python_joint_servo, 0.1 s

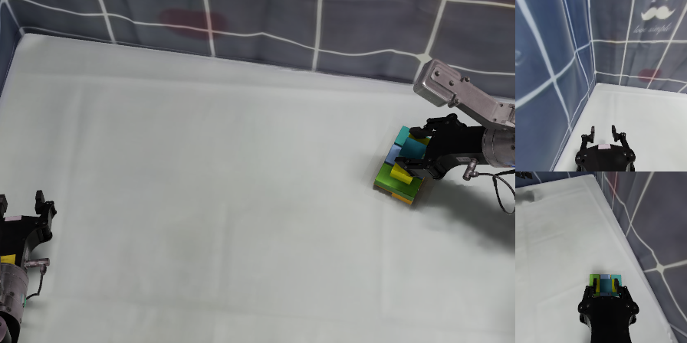R joints 68 33 -82 -52 39 16 52, 577 -120 81, 20 62 -76, 95 -31 0, 43. L joints 30 29 -7 -121 -42 28 28, 406 383 89, 83 24 -50, 27 -96 0, 42. Camera 122 20 1068, 36 6 -93, 17 -99 0
right.servo_j([1.189, 0.572, -1.433, -0.901, 0.689, 0.287, 0.913])
right.gripper.move(0.043)
left.servo_j([0.521, 0.499, -0.128, -2.119, -0.739, 0.493, 0.491])
left.gripper.move(0.042)

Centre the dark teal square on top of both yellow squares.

right.servo_j([1.198, 0.585, -1.430, -0.923, 0.689, 0.305, 0.913])
right.gripper.move(0.044)
